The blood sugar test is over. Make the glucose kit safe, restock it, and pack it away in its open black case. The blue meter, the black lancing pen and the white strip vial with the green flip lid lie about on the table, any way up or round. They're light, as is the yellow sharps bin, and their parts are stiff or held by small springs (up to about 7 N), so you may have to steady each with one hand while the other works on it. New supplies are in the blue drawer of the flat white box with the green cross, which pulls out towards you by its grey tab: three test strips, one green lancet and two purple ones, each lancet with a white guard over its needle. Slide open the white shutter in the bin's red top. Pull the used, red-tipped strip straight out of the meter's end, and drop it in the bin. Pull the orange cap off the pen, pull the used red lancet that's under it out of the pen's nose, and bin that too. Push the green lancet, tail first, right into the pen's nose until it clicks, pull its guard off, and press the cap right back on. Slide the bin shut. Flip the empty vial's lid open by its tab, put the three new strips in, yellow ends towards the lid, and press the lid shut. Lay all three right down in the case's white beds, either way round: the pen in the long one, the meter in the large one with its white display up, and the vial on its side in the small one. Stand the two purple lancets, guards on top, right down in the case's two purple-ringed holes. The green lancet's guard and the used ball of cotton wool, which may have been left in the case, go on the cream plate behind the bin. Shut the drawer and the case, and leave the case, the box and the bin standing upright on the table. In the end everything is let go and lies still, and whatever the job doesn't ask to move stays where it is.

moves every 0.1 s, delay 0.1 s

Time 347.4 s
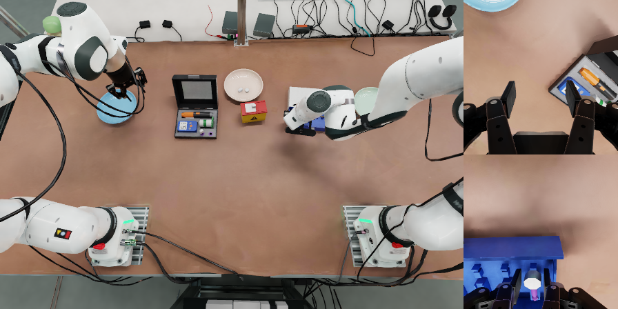C571 R573733373506594534401501516030e625583303 L403682373499600499579501561060e383564267

R497496499
R497494500
R498494500
R498494500
R498494500
R499494499
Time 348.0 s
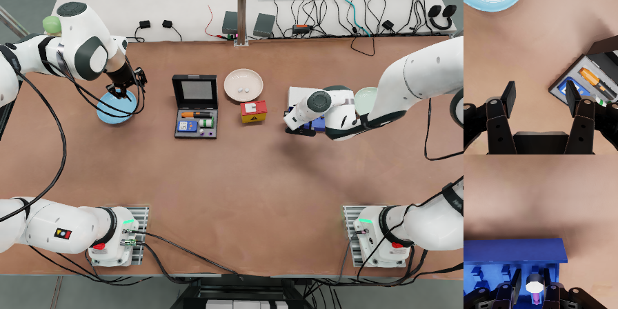C571 R573733373505594534401500516030e625584303 L403682373499600499579501561060e383564267

R500495499
R500496498
R502498498
R503499497
R504501497
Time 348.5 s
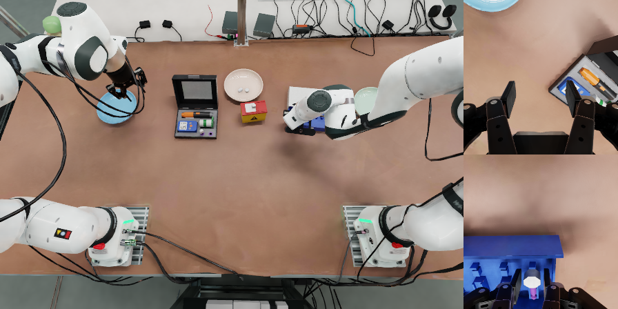C571 R572732373505594534401499515030e625583303 L403682373499600499579501561060e383564267

R504501497
R504501497
R504501498
R503500499
R503499500
R503499501
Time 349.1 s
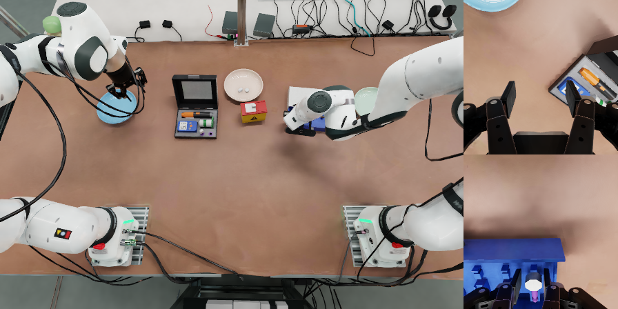C571 R572732372505594534401500515030e625583303 L403682373499600499579501561060e383564267

R502499501
hold
hold
R499500500499500500469
R500501500499500500469
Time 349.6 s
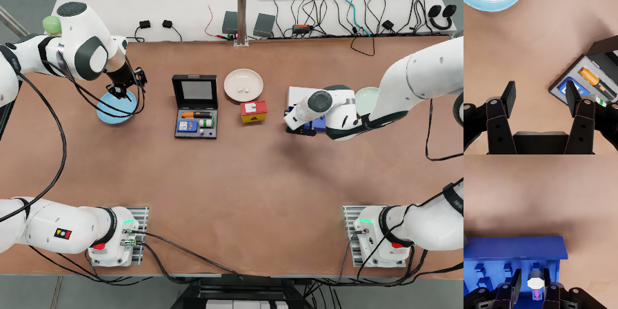C571 R573732373505594534401500516029e625583303 L403682373499600499579501561060e383564267

R500501500499500500470
R501501500499500500480
R501501500499500500480
R501501500499500500480
hold
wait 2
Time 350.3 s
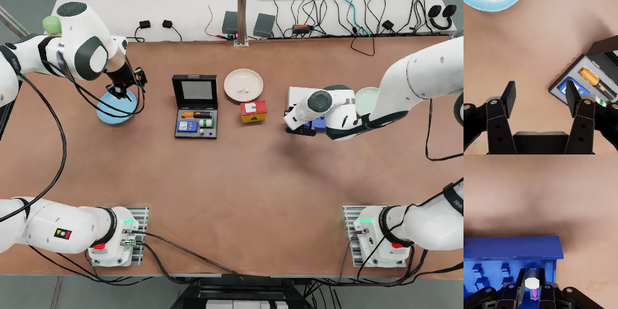C571 R573732373505594534401500516020e625583302 L403682373499600499579501561060e383564267

hold
R500494498
R500487496
R496471493501503501490
R492456490503505502490
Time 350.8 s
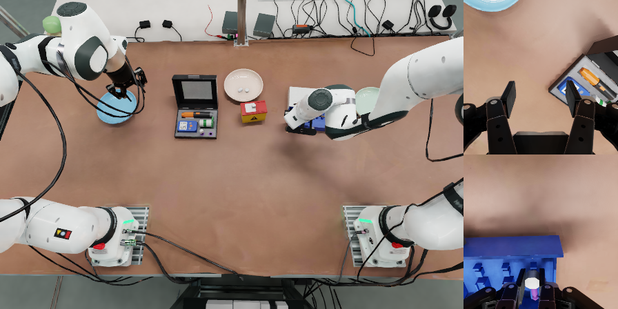C571 R573730372505595532401499517020e625581301 L403682373499600499579501561060e383564267

R475453487508516507490
R461455486512526512490
R449463485514535518490
R442470486516537522490
R439475489516538524490
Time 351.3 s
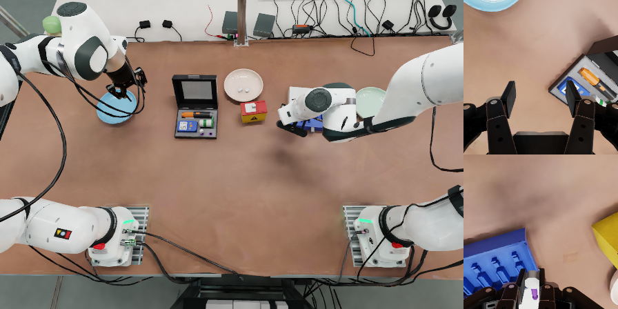C571 R558715367502590543416478550020e623576291 L403682373499600499579501561060e383564267

R438478494516538526490
R436479499516537528490
R434480501517536530490
R432484501516535532490
R430489500515534534490
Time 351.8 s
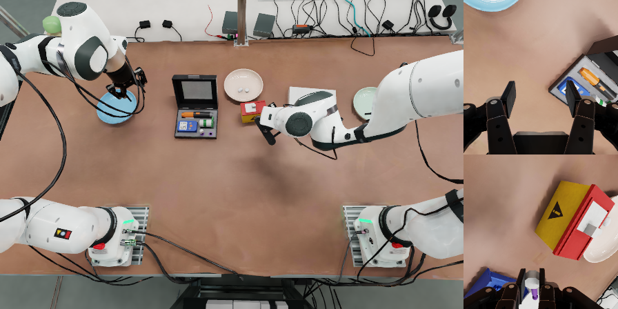C571 R539708363498581559461445574020e615576287 L403682373499600499579501561060e383564267

R427495500513532536490
R425500500512531537490
R424505500511529538490
R423507499511528539490
R422510498511527541490
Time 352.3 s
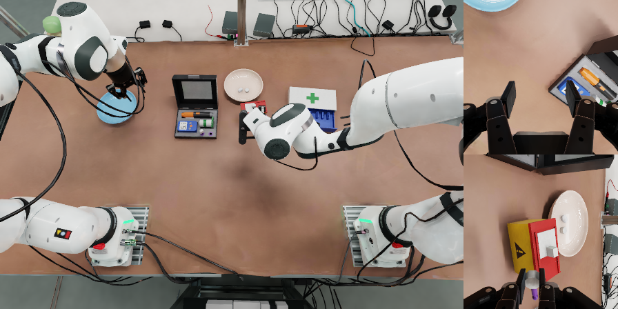C571 R519706360493569572520430568020e606581288 L403682373499600499579501561060e383564267

R421512498511526542490
R421514497510524544490
R420516497509523545490
R420519497509521546490
R420521496508520547490
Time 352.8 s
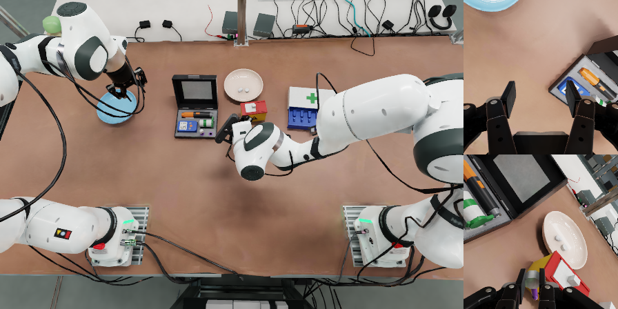C571 R499708358488555582568444547020e594591290 L403682373499600499579501561060e383564267

R422523496508518546490
R425525495507516545490
R432523496506512540490
R439521497506509535490
R450516498505506527490
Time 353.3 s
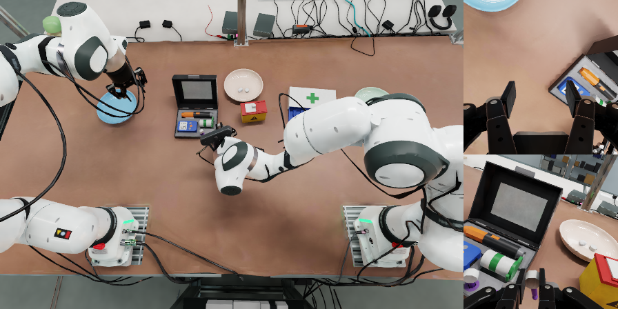C571 R480714355484542589595482525020e582605291 L403682373500600499579501561060e383564267

R459512499504504522490
R468508499504501515490
R475504499504499511490
R479503499503498508490
R481503498503497507490
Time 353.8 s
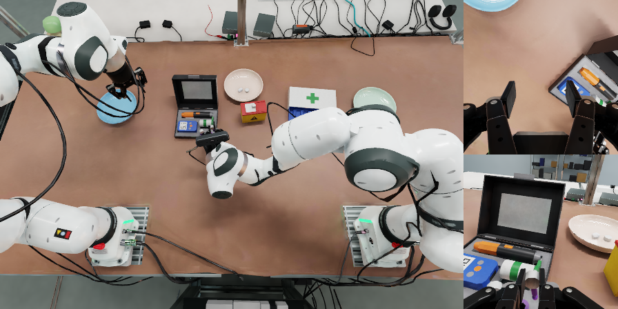C571 R474716356484539591598495519020e577613291 L403682373500600499579501561060e383564267

R482503497503497506490
R482504496503497506490
R484505496503497505490
R488504497502498503490
R493502499
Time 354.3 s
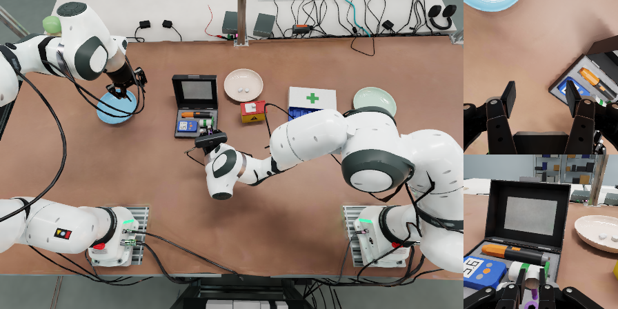C571 R470717355480536591598500522020e576615291 L403682373500600499579501561060e383564267

R497499501
R500497502
R501497501
R502498501
R503498500
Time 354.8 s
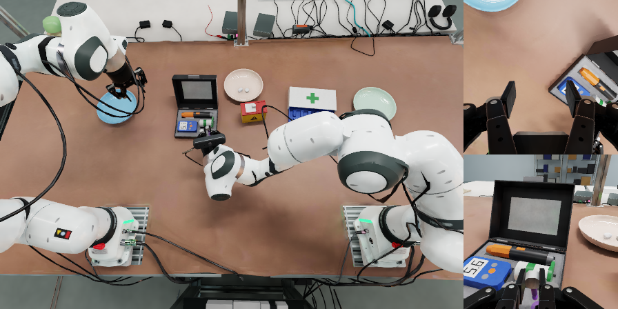C571 R469718355480535592598500522020e575617290 L403682373500600499579501561060e383564267

R503499500
R503499500
R503499500
R503499500
R503499500
R502499500
R502499499
R502498499
R502498499
R501498499
R501498500
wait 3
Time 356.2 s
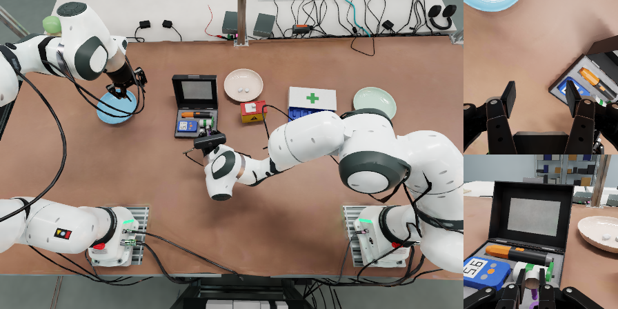C571 R470717355480535592598500522020e575616290 L403682373500600499579501561060e383564267

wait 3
R500505498499500503490
R500509496499500505490
R501512496499500505490
R501514497500500504490
R500516498
R499517499
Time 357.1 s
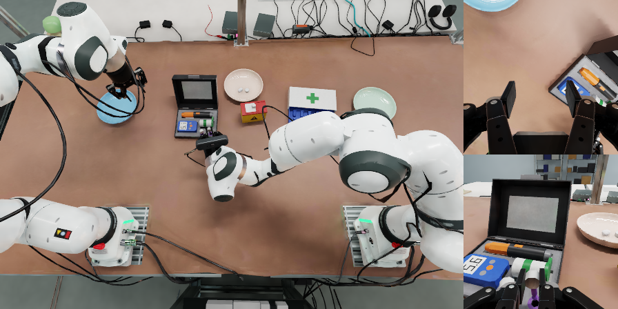C571 R471720354479535591598502522020e575616291 L403682373500600499579501561060e383564267

R497518499
R496519499
R495516499
R494513500
R495513499
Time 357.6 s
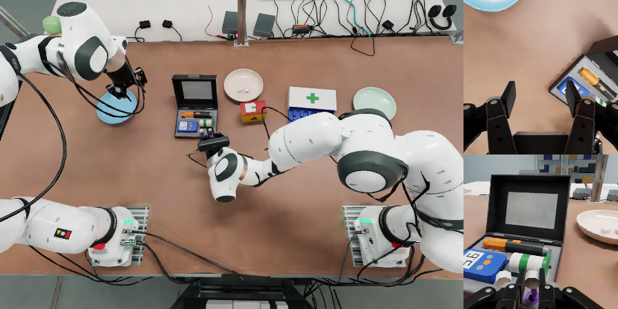C571 R472722354478534591597502522020e575617291 L403682373500600499579501561060e383564267

R495513499
R495513499
R495513499
R495513499
R496513499
R497510499
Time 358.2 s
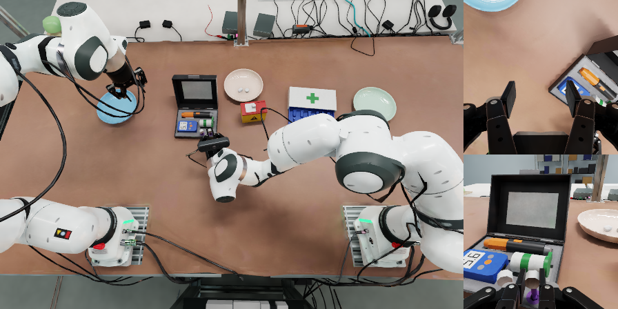C571 R471724354478534592597504522020e574619291 L403682373500600499579501561060e383564267

R498503499
R498499498
R498499499
R498499499
R498499498498499500514 L508501507501503500460
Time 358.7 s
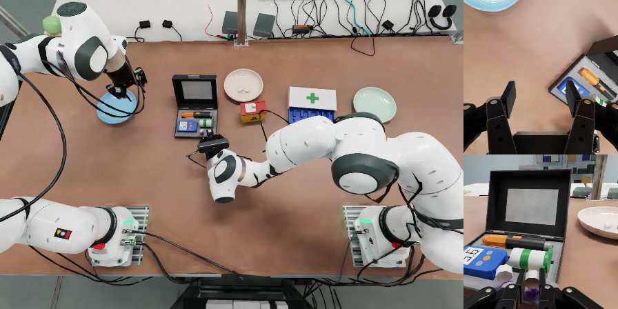C571 R471725354478533592598504522020e574621291 L403682373500600499579501561060e383564268

R498499498498499500511 L515502515501506500460
R498499498498500500511 L531504529500512500460
R499498500 L543507542500516500460
R499494501 L555510553500520500470
R499493502 L562513559499523500481
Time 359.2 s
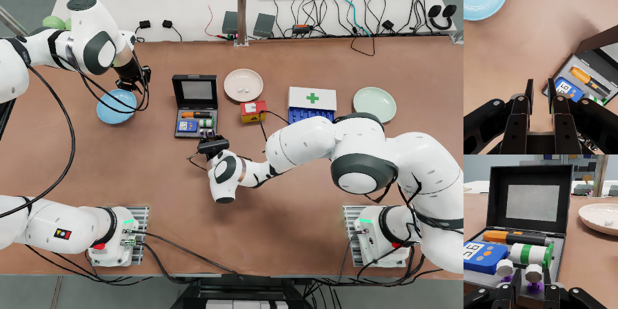C571 R471726354478534591597504522030e574621291 L413682382500600501586499550006e386567275

R501484495 L564514563498524500495
R504475487 L564513564498525501500
R523466480495501499493 L563512565498525501500
R544460474491501498493 L562510566499525502500
R573467479484502498493 L560510566499525502500
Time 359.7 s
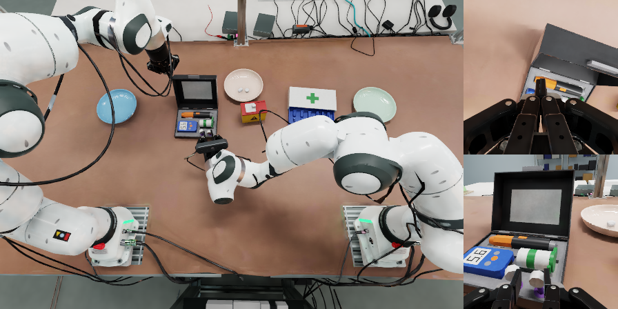C571 R471720349478538590597507521024e579613292 L440687405502600500598498519001e396581299

R597478485478503497500 L558511567500525503500
R615490493474504497500 L547524557500520503500
R624497495473505497500 L537538548501516503500
R625499494473506497500 L521545533501510503500
R622499490474507496500 L510546520501506503500
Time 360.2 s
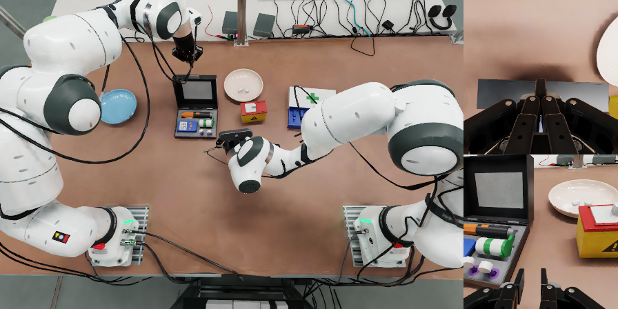C571 R505720349481567572598512514023e599591295 L456700421502600498600498499001e404599314

R618498488475507496500 L502533512501504503500
R614498487475507495500 L500520509502503502500
R612497487476506494500 L500505508503503502500
R610498488476506494500 L499497508504502502500
R610498489476507493500 L499493507504502502500
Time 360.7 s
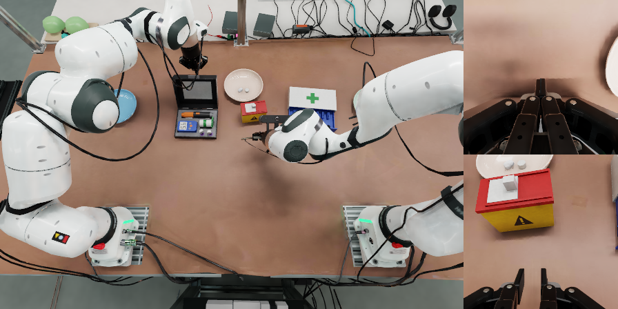C571 R542722348489588546599512502023e619578293 L456708422502600497600498498001e406607319

R609499490476507493500 L499493506503502502500
R603498490478506494500 L499494505503502503500
R575496490486504495500 L498494505503502503500
R570497487487504495500 L500495503502502502500
R548496485491502496500 L501496501
